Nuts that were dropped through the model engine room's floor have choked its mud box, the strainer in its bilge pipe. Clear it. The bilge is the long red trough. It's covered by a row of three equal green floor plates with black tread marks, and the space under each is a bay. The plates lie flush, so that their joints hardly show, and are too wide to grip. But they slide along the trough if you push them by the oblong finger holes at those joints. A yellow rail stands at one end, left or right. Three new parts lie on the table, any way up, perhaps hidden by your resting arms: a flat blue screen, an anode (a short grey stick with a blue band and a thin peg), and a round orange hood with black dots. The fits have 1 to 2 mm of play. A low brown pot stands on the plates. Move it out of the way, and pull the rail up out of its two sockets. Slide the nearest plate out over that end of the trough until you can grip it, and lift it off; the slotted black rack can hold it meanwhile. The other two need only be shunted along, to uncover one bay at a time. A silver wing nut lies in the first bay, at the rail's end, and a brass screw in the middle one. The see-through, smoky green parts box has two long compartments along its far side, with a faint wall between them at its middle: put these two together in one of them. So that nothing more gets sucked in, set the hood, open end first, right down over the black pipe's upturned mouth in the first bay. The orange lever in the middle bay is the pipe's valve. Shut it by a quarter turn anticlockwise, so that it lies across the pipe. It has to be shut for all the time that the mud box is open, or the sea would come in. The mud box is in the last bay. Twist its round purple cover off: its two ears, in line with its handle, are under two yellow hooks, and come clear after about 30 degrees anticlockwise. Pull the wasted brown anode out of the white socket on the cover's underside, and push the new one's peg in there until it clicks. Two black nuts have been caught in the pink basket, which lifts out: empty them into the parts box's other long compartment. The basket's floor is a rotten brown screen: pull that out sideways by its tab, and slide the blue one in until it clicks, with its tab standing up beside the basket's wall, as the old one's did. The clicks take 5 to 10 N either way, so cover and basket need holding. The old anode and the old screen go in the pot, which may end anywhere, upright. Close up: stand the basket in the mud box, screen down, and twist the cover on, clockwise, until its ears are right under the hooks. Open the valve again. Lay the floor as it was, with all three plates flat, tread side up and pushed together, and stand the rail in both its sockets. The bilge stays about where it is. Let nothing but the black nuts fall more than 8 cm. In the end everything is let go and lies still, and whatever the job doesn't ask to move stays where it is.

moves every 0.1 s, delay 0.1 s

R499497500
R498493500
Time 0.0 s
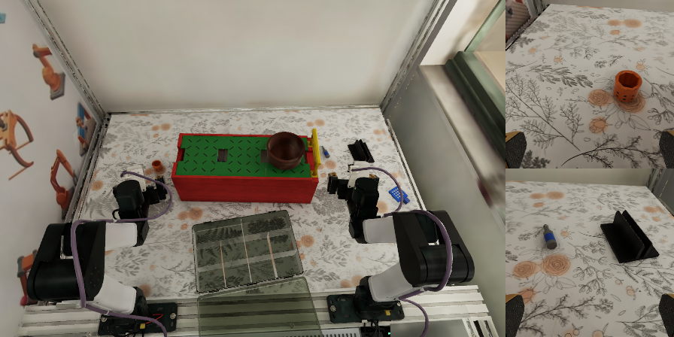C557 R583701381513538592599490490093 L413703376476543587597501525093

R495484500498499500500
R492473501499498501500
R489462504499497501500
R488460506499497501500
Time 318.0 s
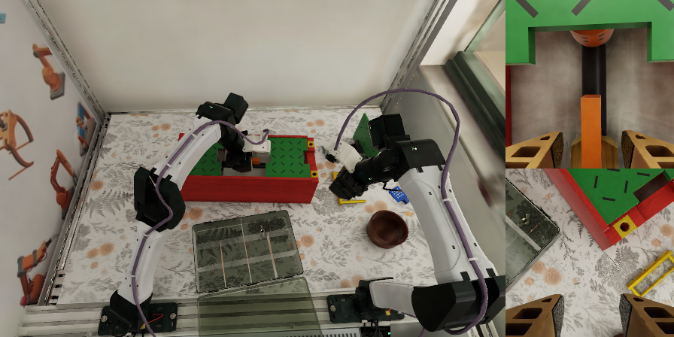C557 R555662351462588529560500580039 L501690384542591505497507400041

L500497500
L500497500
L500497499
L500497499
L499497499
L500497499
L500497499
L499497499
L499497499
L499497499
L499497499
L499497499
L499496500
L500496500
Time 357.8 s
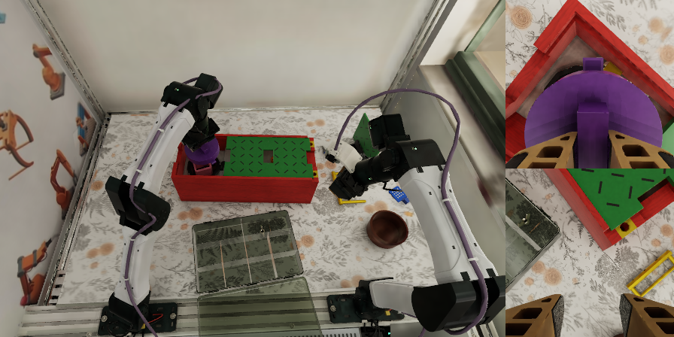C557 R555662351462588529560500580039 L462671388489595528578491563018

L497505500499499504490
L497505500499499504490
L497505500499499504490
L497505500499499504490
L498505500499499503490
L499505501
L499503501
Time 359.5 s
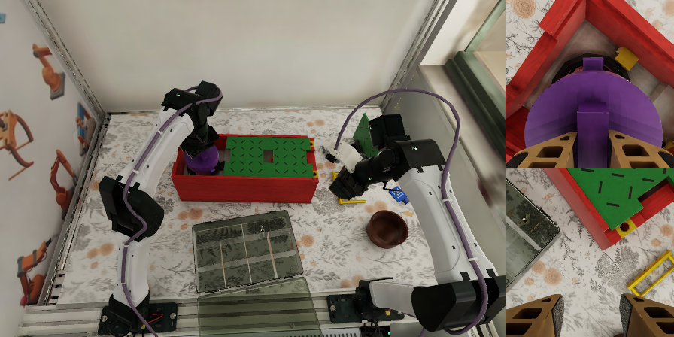C557 R555662351462588529560500580039 L463673383492596525581492558018

L517456496518520476490
L517465497517521478490
L519468499518521478490
L520470498520522478490
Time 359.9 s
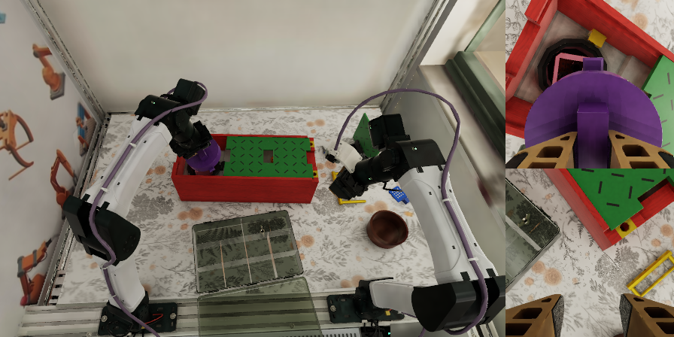C557 R555662351462588529560500580039 L465664378514592536586470542018

L521469498522523478490
L522468498525524478490
L522467500527524478490
L522469500528524479490
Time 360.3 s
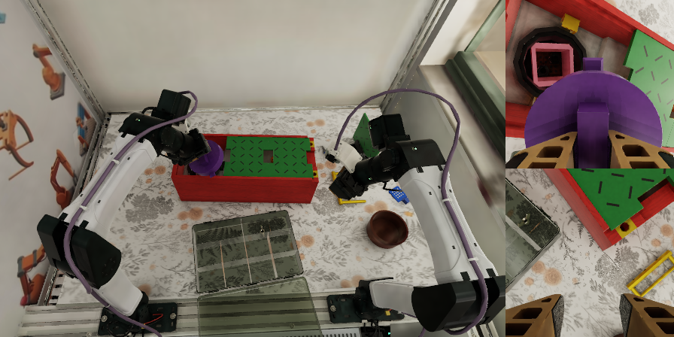C557 R555662351462588529560500580039 L467664374531586541586456526018

L522467501529524480490
L522466500531524481490
L522464499532524481490
L521463497534524482490
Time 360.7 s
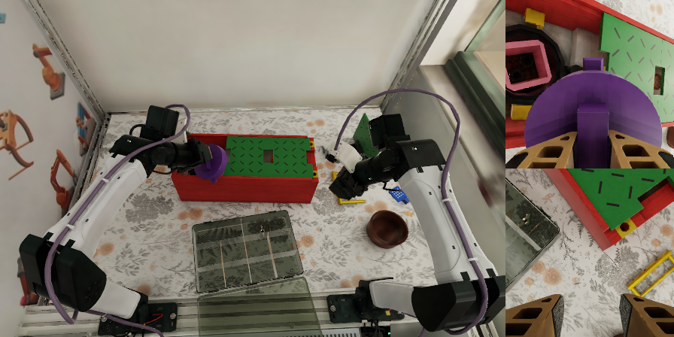C557 R555662351462588529560500580039 L470665370550573546582443501018

L521461497535525482490
L520460496536525483490
L519459495537525483490
L518459494537524484490
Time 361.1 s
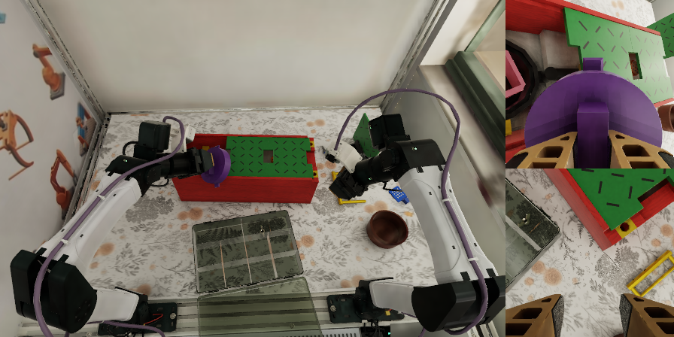C557 R555662351462588529560500580039 L473665368563561549576438480018

L517458492537524485490
L517457491538524486490
L516458489539524486490
L515459487540524487490
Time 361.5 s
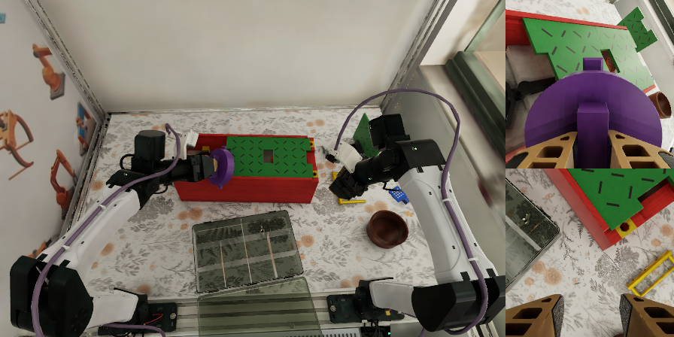C557 R555662351462588529560500580039 L477665366575545548565438456018

L513459485541523488490
L512458484541522489490
L511458483541522489490
L510459482542522490490
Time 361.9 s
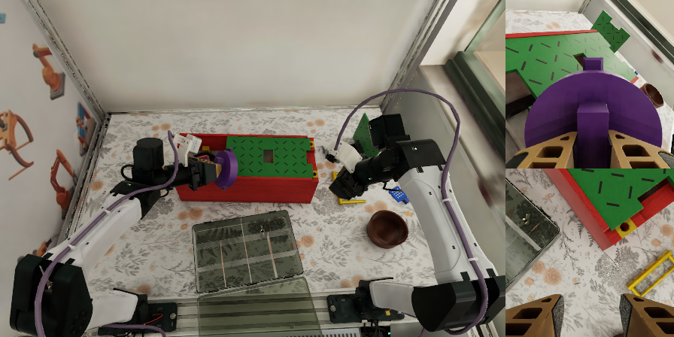C557 R555662351462588529560500580039 L480663363586529543552449431018

L509462480542522490490
L507466483535518492490
L506470483532517493490
L505474484531516494490
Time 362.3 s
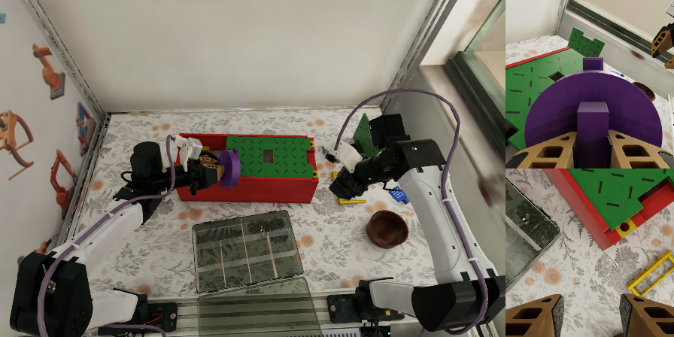C557 R555662351462588529560500580039 L483659361591517537541463416018

L504479484529515494490
L504484484528515495490
L503484483528515495490
L502484484526514496490
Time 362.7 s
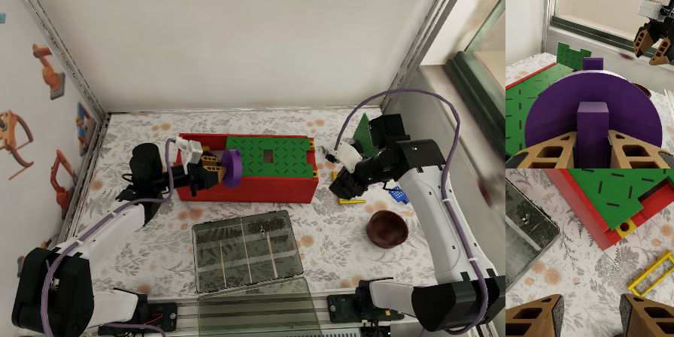C557 R555662351462588529560500580039 L484657359595509531532477408018

L501484485523512496490
L500486487519510497490
L499488488515508497490
L499490489513507497490
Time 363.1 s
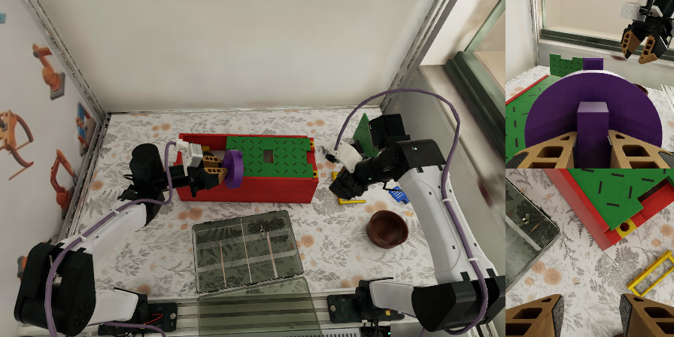C557 R555662351462588529560500580039 L485655357597505525526488404018

L498491490511506498490
L498492491510505498490
L498492491510505498490
L498492491510505498490
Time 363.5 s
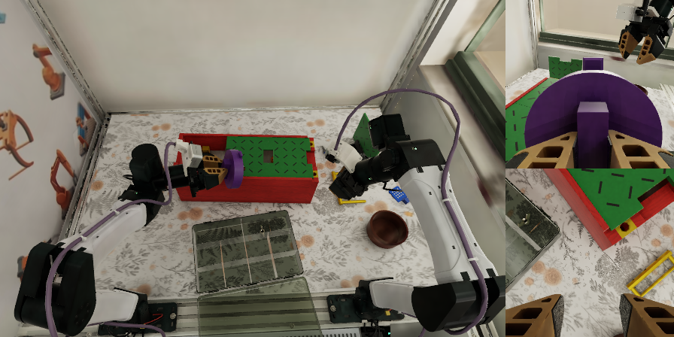C557 R555662351462588529560500580039 L486655357597504525525490404018

L498492491510505498490
L498492491510505498490
L498492491510505498490
L498492491509505498490
L498492492509505498490
L499492494507504498490
L499493496506503498490
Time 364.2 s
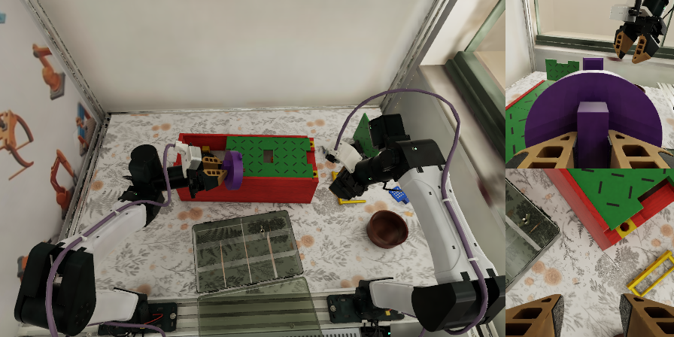C557 R555662351462588529560500580039 L485654356598502522522494403018

L499494496505502499490
L499495497504502499490
L498496497504501499490
L499496497504501499490
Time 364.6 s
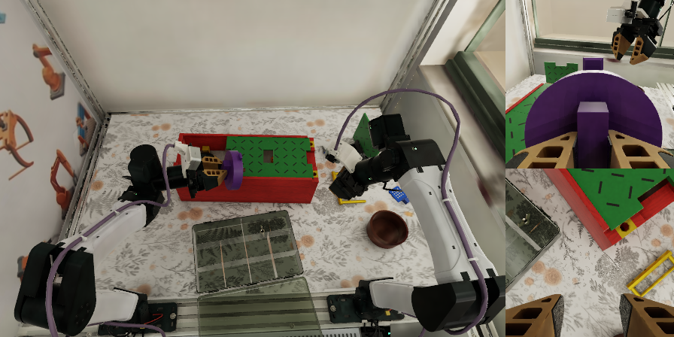C557 R555662351462588529560500580039 L486654355598502521521495402018

L499496497504501499490
L499495498504501499490
L499494498504501499490
L498494498504501499490
L498494498504501499490
L499494498504501499490
L498492497506502498490
L498490496507502498490
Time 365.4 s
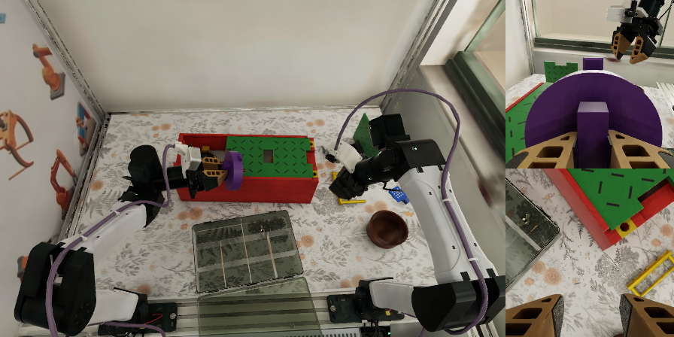C557 R555662351462588529560500580039 L485654355598502521521495402018

L498490496507502498490
L498492496506502498490
L499495497503501499490
L499498499501501500490
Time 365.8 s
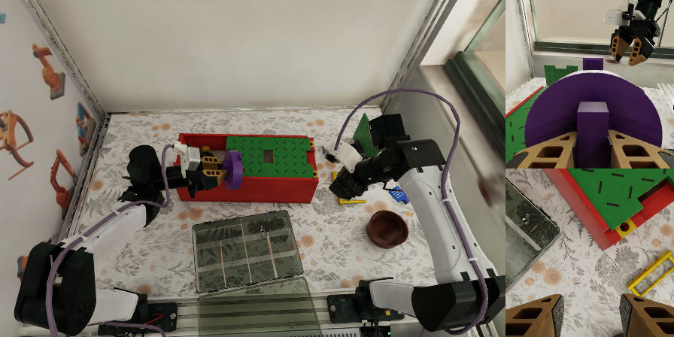C557 R555662351462588529560500580039 L485653355598500521521497402018

L499498499
L499498499
L499498499
L499498499
L499498499
L499498499
L499498499
L500498499
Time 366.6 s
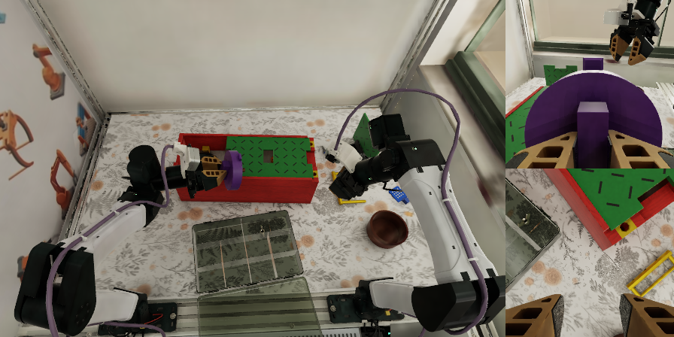C557 R555662351462588529560500580039 L485653355598501520520497402018

L500498499
L500498500
L500498500
L500498500
L500498500
L500498500
L500498500
R496500501500498501500 L500498500
R493499502501497502500 L500498500
R484498504501492505500 L500498500
R475497506502487507500 L500498500
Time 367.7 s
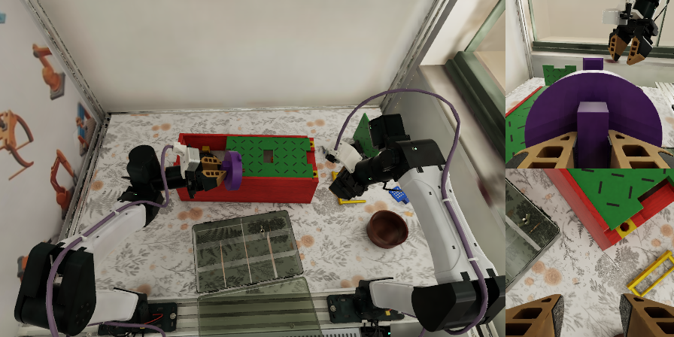C557 R555662351461588528560501580039 L485653355598501520520497402018

R465496509503481510500 L500498500
R458493512504478512500 L500498500
R454489514506476514500 L500498500
R451486514507475515500 L500498500
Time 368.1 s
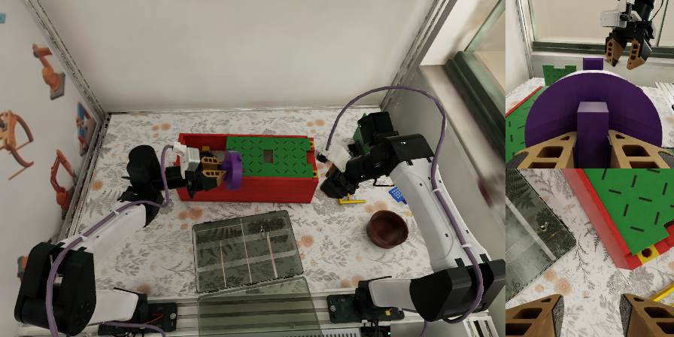C557 R545663352449584519545507589039 L485653355598501520520497402018

R451486513508475516500 L500498500
R452487512508476516500 L500498500
R454487512507476516500 L500498500
R454487511507477517500 L500498500
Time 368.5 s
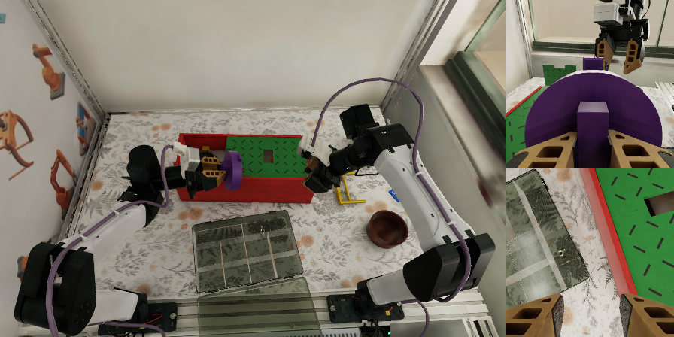C557 R532661355436576509523508597039 L485654355598501520520497402018

R452486512507477518500 L500498500
R452487509507477518500 L500498500
R463488507506482515500 L500498500
R467489505506484514500 L500498500
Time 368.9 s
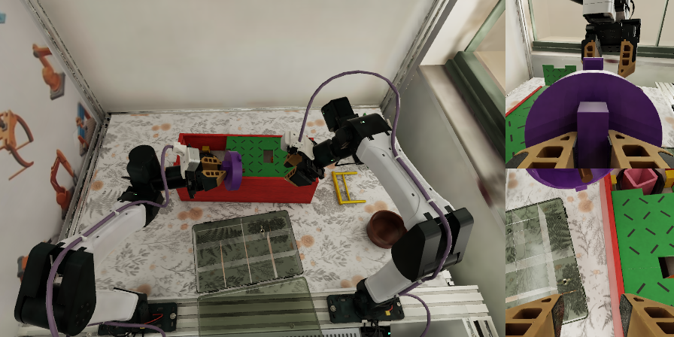C557 R521660357427568499505508600039 L485654355598501520520497402018

R470489504505486513500
R469489505505486513500
R475492504503489510500
R479494503503491509500
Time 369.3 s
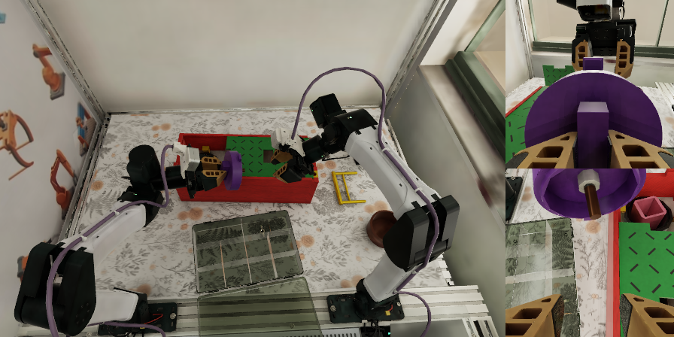C557 R513658358421561492493505600039 L485653355598501520520497402018

R481494501502492508500
R481494501502493507500
R481495502502493507500
R482496502502493507500
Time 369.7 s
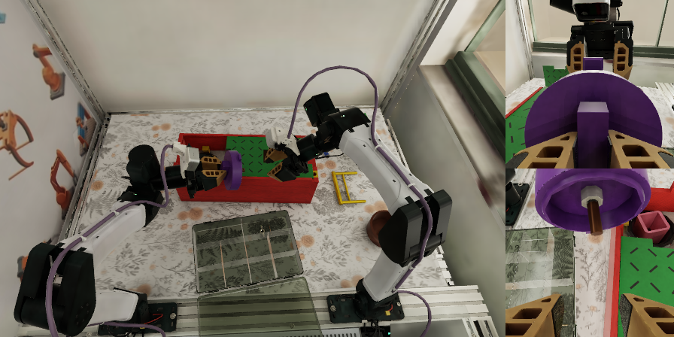C557 R509657358419557488488503599039 L485653355598500520520498402018

R484497502502494506500
R484497501502495505500
R484497501501496505500
R486497501501496505500
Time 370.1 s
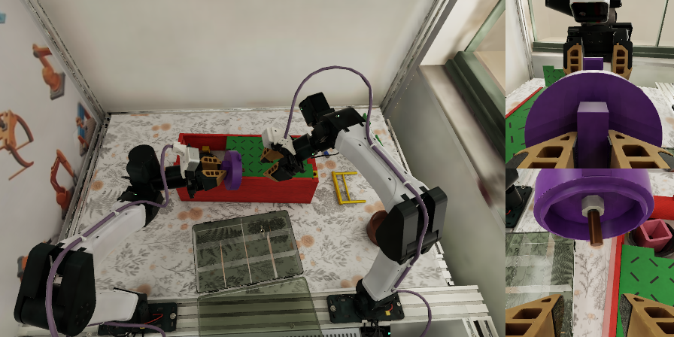C557 R507657359418556487485502599039 L485653355598500520520498402018

R489497501500497504500
R491498502499498504500
R491498501499498503500
R492498501499498503500
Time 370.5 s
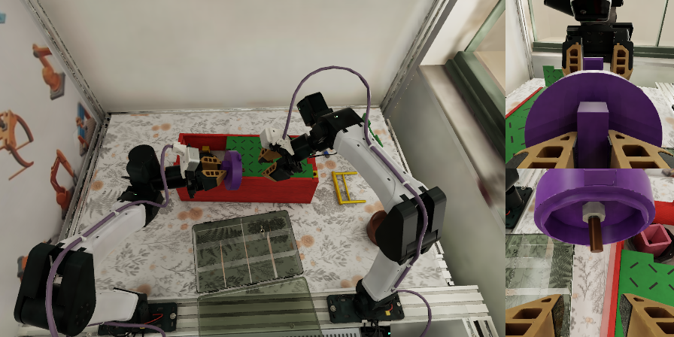C557 R506657359418555487484500599039 L485653355598500520520498402018

R492499501499498503500
R492499501499498503500
R492499501499498503500
R492499501499498503500
R492499500499498503500
R493499500499498503500
R494498500499498502500
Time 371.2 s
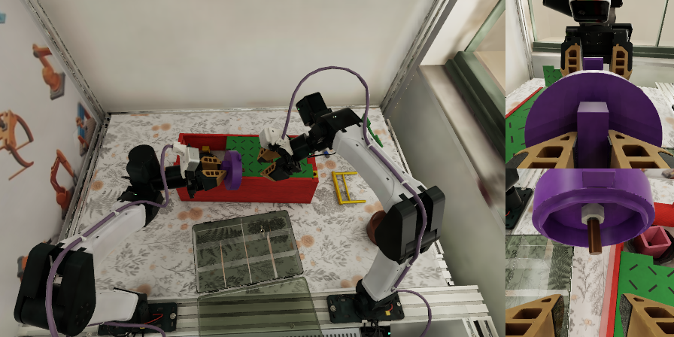C557 R505657359417555486483499599039 L485653355598500520520498402018

R495498500498498502500
R495498500
R495499499498499502500
R496500498
